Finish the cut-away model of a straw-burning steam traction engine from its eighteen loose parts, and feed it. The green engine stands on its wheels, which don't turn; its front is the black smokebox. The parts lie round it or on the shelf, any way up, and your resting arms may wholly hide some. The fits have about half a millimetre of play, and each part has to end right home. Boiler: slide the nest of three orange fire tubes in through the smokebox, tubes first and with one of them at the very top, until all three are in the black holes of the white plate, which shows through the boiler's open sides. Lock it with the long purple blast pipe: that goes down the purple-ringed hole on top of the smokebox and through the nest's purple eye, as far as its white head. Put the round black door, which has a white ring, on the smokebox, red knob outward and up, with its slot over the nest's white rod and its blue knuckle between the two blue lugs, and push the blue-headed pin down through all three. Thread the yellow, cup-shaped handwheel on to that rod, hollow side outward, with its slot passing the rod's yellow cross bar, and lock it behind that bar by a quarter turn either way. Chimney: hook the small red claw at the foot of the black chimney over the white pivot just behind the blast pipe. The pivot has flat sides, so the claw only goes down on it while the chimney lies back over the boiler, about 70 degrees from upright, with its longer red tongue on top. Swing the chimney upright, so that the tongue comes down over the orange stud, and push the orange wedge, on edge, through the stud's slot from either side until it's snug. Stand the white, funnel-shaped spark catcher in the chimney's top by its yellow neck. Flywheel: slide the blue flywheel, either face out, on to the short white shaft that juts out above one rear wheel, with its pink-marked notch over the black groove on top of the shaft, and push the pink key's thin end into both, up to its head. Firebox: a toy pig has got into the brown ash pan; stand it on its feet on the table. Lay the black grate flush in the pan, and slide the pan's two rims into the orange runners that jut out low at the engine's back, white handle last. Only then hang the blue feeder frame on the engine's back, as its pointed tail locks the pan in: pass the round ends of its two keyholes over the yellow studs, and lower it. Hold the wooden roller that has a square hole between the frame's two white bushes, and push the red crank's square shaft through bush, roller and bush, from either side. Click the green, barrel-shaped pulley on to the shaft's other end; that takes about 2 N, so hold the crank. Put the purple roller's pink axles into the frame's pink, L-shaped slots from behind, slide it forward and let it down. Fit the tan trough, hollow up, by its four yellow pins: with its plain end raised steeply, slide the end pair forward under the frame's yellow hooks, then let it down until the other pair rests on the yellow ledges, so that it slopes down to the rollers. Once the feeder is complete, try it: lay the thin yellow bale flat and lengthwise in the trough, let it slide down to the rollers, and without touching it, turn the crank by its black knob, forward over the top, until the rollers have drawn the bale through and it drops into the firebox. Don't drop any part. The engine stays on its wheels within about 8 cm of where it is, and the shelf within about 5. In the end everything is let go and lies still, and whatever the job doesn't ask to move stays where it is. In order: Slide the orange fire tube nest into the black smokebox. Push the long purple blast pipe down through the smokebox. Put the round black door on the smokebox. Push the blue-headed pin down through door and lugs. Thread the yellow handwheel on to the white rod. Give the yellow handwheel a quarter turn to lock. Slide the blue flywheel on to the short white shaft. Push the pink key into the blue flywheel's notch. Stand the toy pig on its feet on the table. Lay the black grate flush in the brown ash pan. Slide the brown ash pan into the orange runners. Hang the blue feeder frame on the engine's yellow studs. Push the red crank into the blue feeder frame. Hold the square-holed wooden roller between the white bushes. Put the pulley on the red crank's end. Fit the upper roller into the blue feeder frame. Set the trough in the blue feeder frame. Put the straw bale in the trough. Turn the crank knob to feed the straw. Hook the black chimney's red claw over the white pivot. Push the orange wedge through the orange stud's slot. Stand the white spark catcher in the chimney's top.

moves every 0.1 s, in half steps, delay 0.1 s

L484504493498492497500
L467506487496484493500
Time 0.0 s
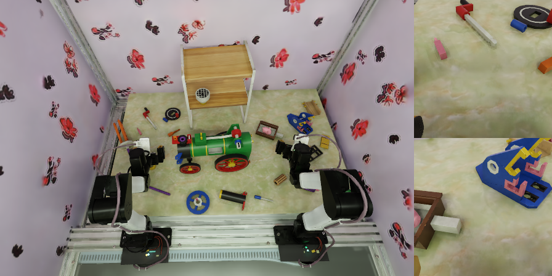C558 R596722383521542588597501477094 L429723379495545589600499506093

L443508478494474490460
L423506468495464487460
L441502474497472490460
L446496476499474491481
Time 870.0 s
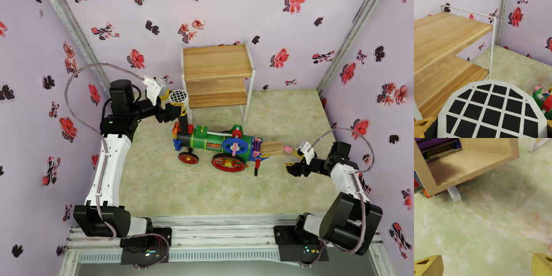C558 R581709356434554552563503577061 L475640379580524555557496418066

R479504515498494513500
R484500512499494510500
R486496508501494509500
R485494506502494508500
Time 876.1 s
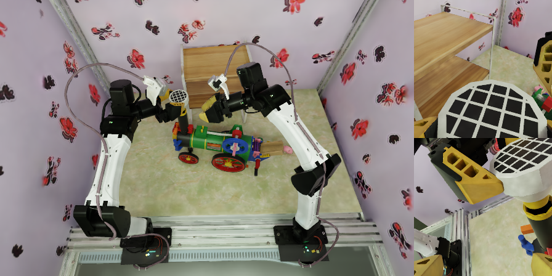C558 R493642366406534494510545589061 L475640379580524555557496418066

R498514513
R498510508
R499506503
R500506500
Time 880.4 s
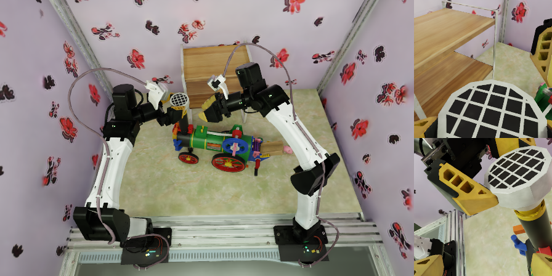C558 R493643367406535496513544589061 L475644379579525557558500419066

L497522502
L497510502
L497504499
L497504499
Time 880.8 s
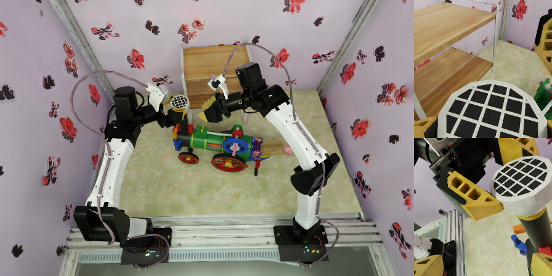C558 R493643367407535496513544589061 L475647379579525556558499419066

L497504499
hold
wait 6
L502502499500500500514
L504500500500500500514
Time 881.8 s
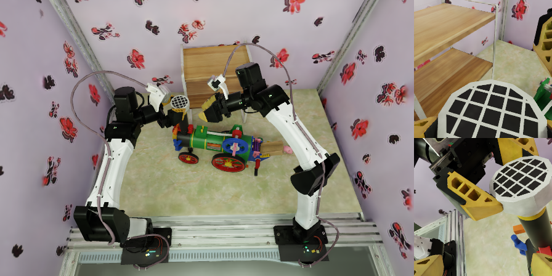C558 R493643367407535496513544589061 L475647379579525556558500419067

L499500494500500500510
L494494490499502498500
L486494480497504499500
L478494471495504499500
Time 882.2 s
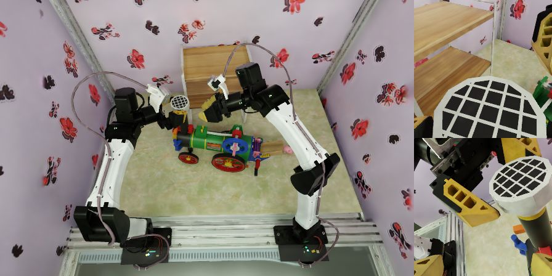C558 R493643367407535496513544589061 L474647378580525555557499418079

L474492471496502500500
L475490473
L479488480498500501500
L481490483
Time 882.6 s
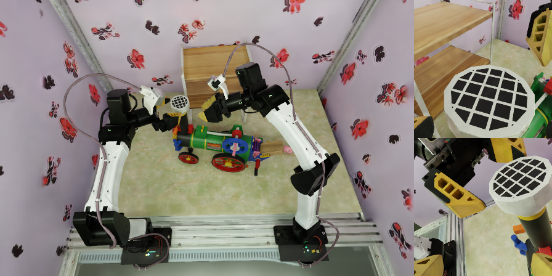C558 R493643367407535496513544589061 L470647375580525555557498418079

L485486486501498502500
L485482486
L485482486
L486482488503498501500
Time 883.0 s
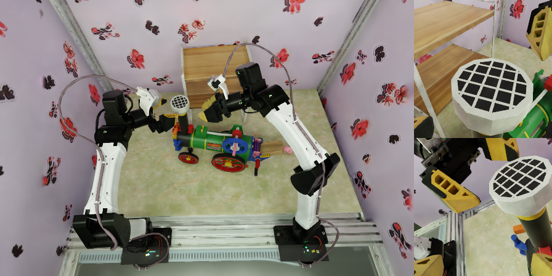C558 R493643367407535496513544589061 L467646374579525556558499418079

L489482490
L497482490
L498486492
L499488494
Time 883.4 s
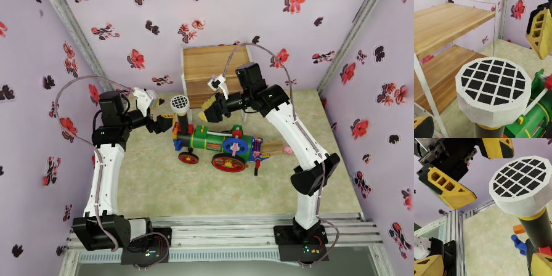C558 R493643367407535496513544589061 L466645373579525556558500419079

L499490494
L498490497
L498490497
L498488497
L499492498
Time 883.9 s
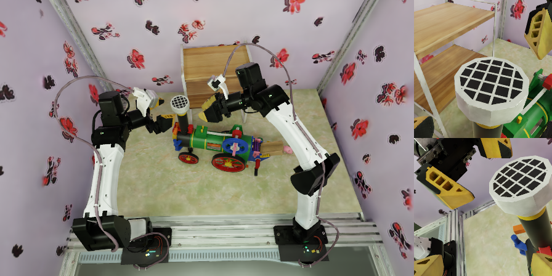C558 R493643367407535496513544589061 L466645373579525556558500419079

L499496498
hold
hold
hold
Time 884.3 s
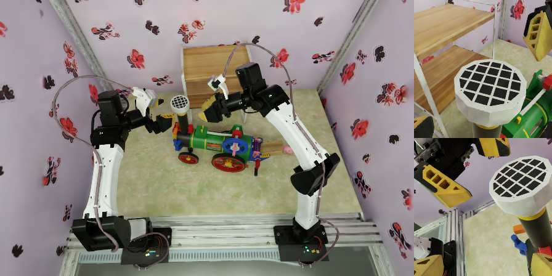C558 R493643367407535496513544589061 L466644372579525556558500419079

hold
R513504502510502497500 L489510490496500498500
R526508505518506494500 L480520477495502496500
R547516493524508490500 L463538464491500493500
R567504477533510490500 L454560457486498492500
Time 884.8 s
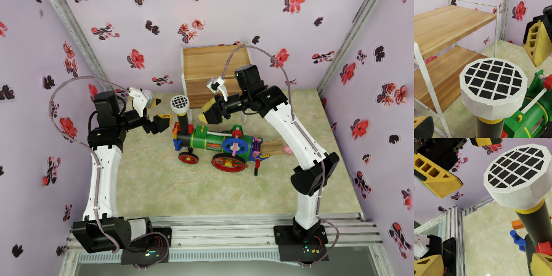C558 R493650367408539494514546587061 L462644370578523558560500420079

R574478472543512493500 L457568463482498492500
R580460474549512497500 L455572464481496491500
R580466478551512496500 L456574461480496489500
R571480486547512493500 L458572460481498488500
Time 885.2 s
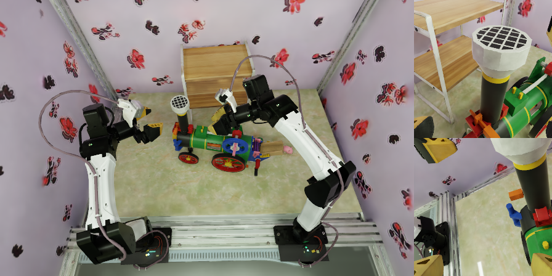C558 R503652359410545500519537591061 L453652365575525561565494424079

R572490488546512491500 L459570457481498488500
R574492487548512490500 L459570454481498488500
R570490489543512491500 L465568456480498486500
R572486485546512491500 L457564463485496490500
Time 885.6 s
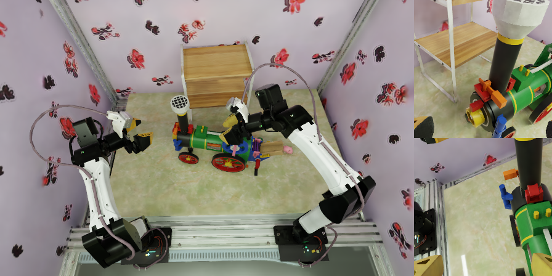C558 R513656354413549508523525594061 L443659360571527565569488429079

R576488483548510490500 L449562472490494492500
R571492486543510491500 L449560484490492492500
R574492484545510490500 L473550490491498489500
R577496478546510487500 L499536491491504489500
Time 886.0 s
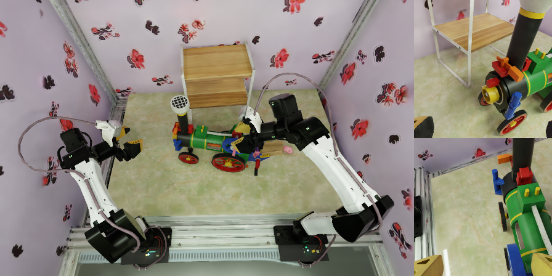C558 R521657350416551516526513596061 L434663357566528569574490433079

R569498483541510487500 L509528492490506487500
R571496479541510487500 L509526495489504486500
R575502474540510486500 L507524496489504486500
R568508478533510485500 L506524499489504486500
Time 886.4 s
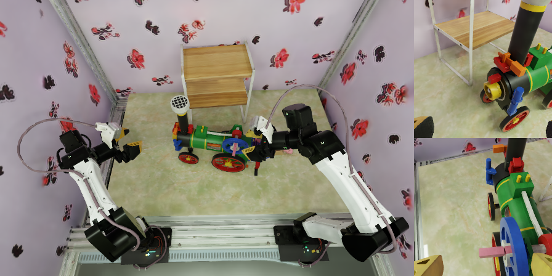C558 R531659344419552526529497596061 L434665357567528569573491433079

R572508472535508484500 L506522499490502487500
R574510468536506483500 L505516497492502491500
R567514472530506484500 L505506497497500495500
R567512463530504484500
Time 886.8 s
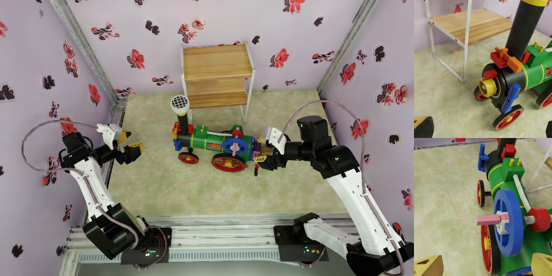C558 R541661339422552535531484594061 L434668356569528567572484432079

R567514456533502485500
R557516459527502487500
R550512452526498489500 L498496501
R543510454525494492500 L498496501
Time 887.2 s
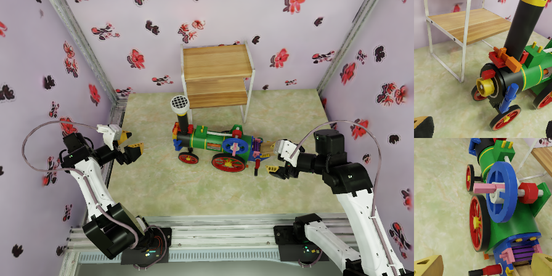C558 R550664334426552543533471590061 L435668356569527567572482433079

R541514455523494491500
R528510458519492493500
R523502468519494493500
R523500480518498494500
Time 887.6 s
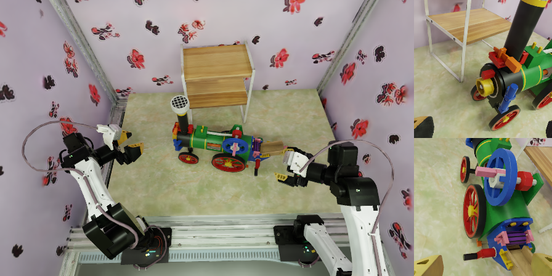C558 R556665329428550549533462586061 L435668356569527567572481433079

R523502489515502494500
R519502489515502494500
R515500486515502494500
R516498488513502495500
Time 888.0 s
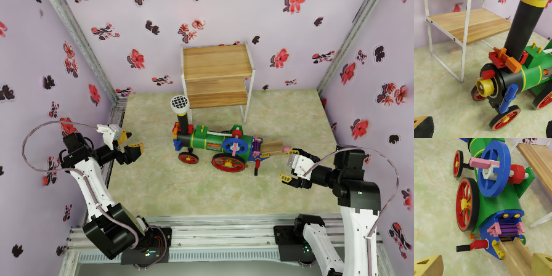C558 R560666330431549554535457583061 L435668356569527567572482433079

R516498491513504495500
R513498490511502496500
R506498487510500497500
R502496487508498498500
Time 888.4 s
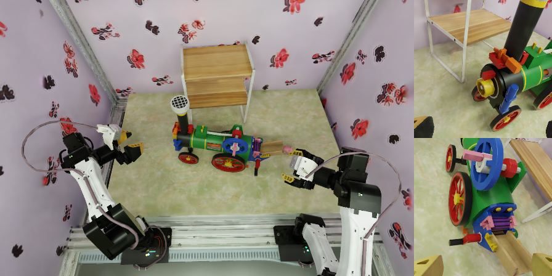C558 R563666330434549557536454581061 L435668356569527567572483433079

R499496487506498499500
R497496488506498499500
R497496488506500499500
R498496489506500499500
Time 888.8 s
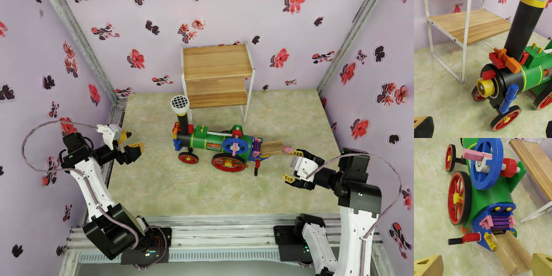C558 R563666330434548557536453581061 L435668356569527567572483433079

R499498491
R500500496
hold
hold
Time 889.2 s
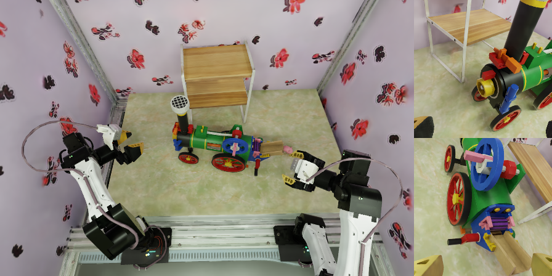C558 R563666329434547558536451580061 L435668356569527567572483433079

hold
hold
hold
hold
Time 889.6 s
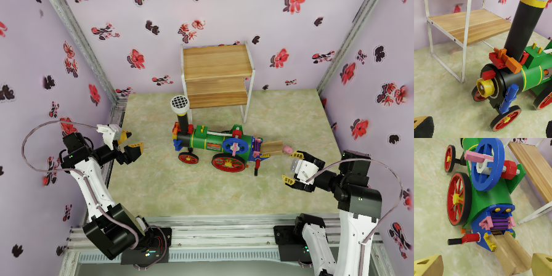C558 R563666329434547558535451580061 L435668356569527567572483433079

hold
hold
hold
hold
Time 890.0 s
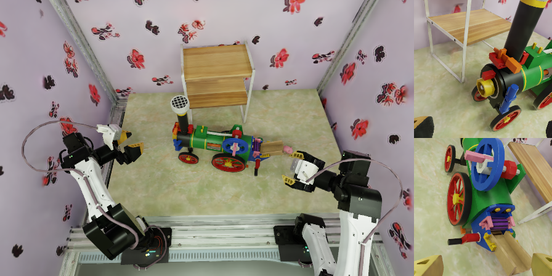C558 R563666329434547558535451580061 L435668356569527567572483433079

hold
hold
hold
hold
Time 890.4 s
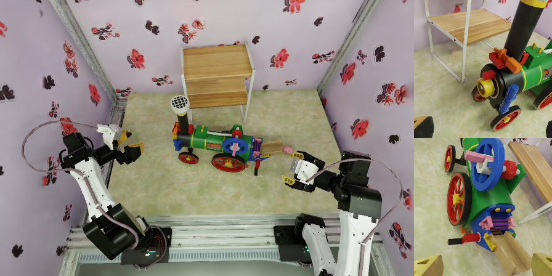C558 R563666329434547558535451580061 L435668356569527567572483433079

done
